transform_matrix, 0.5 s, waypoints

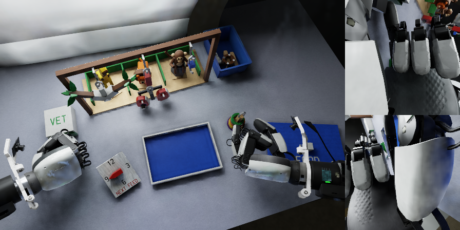R 381 -191 72, 87 4 -50, 5 -100 0, 34, tips 22 103 80, 26 46 88, 23 74 8, 41 72 -2, 58 70 -13. L 450 274 21, 50 5 -87, 9 -100 -1, 26, tips 35 -98 69, 36 -50 76, 15 -76 6, 30 -74 -6, 46 -72 -18. Camera 225 27 636, 36 -7 -93, -20 -98 0
right matrix: 0.497 0.046 0.867 0.381 0.024 -0.999 0.039 -0.191 0.868 0.001 -0.497 0.072; gripper: 0.034; thumb: 0.022 0.103 0.080; index: 0.026 0.046 0.088; middle: 0.023 0.074 0.008; ring: 0.041 0.072 -0.002; little: 0.058 0.070 -0.013
left matrix: 0.862 0.087 0.499 0.450 0.070 -0.996 0.052 0.274 0.502 -0.010 -0.865 0.021; gripper: 0.026; thumb: 0.035 -0.098 0.069; index: 0.036 -0.050 0.076; middle: 0.015 -0.076 0.006; ring: 0.030 -0.074 -0.006; little: 0.046 -0.072 -0.018

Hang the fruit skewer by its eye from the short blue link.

right matrix: 0.496 0.048 0.867 0.415 0.026 -0.999 0.040 -0.190 0.868 0.003 -0.497 0.054; gripper: 0.031; thumb: 0.022 0.103 0.081
left gripper: 0.032; index: 0.036 -0.051 0.076
